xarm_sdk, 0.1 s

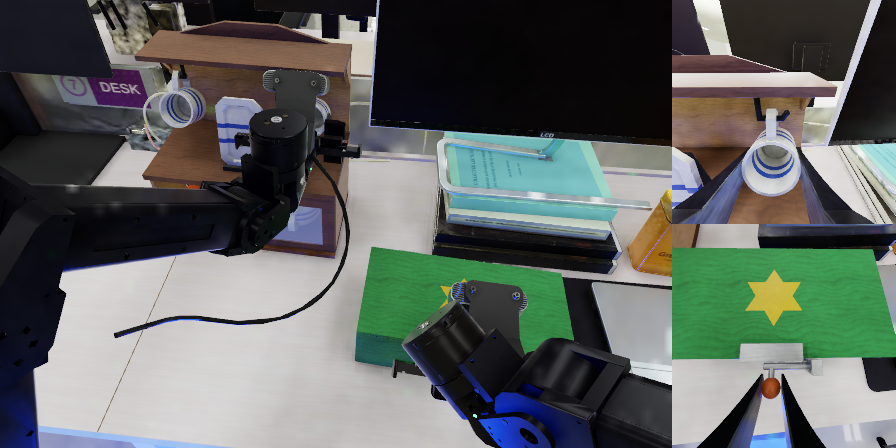R 256 -127 91, 61 -4 -79, -7 -100 0, 18. L 550 103 223, 100 -4 -9, -4 -100 -1, 54. Camera -17 -6 607, 68 8 -72, 12 -99 0
right.set_servo_cartesian([256.4, -127.5, 90.8, -180.0, -37.9, -3.8])
right.set_gripper_position(173)
left.set_servo_cartesian([550.5, 103.0, 223.0, -174.9, -84.9, -7.6])
left.set_gripper_position(519)

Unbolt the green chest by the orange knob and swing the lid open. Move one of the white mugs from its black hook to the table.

right.set_servo_cartesian([256.4, -127.3, 90.9, -180.0, -37.8, -3.7])
right.set_gripper_position(85)
left.set_servo_cartesian([549.9, 101.9, 231.2, -179.1, -85.8, -3.4])
left.set_gripper_position(427)
